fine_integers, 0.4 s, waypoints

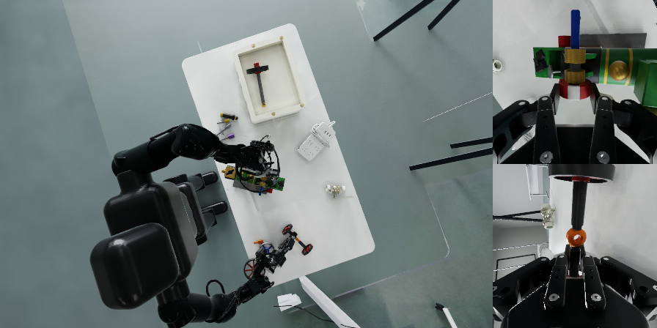R 458 -257 34, 81 46 -37, -31 -19 -93, 16. L 407 67 212, 14 -24 -96, -83 50 -25, 42. Camera 334 84 1414, 1 4 -100, 95 -32 0
45814,-25656,3422,-17485,10003,-6944,1606,40717,6677,21179,-15031,27130,-4427,4195

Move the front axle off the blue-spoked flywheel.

45796,-25620,3397,-17490,9993,-6918,3106,40717,6672,21179,-15035,27123,-4424,0
